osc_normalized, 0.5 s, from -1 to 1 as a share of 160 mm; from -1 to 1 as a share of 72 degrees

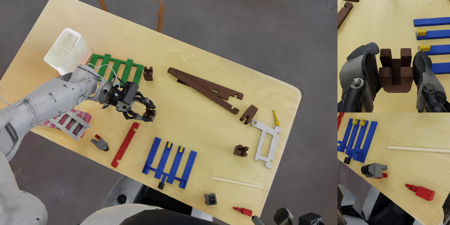R 205 -279 145, 55 67 -49, 38 -73 -56, 120. L 353 176 126, 1 -97 -24, -100 0 -3, 36. Camera 204 42 920, 22 9 -97, 39 -92 0

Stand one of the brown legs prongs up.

[0.000, 0.000, 0.000, 0.000, 0.000, 0.000, -1.00, -0.001, 0.007, -0.288, 0.002, -0.001, -0.001, 1.00]
